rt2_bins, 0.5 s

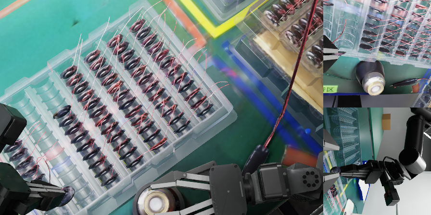R 223 7 177, 50 87 -3, 87 -50 0, 36. L 336 141 120, -37 -48 -80, -87 -13 48, 4. Camera 187 32 884, 21 -15 -97, -60 -80 0

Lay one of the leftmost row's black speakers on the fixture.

0 128 128 128 128 128 128 167 104 107 139 105 194 151 255
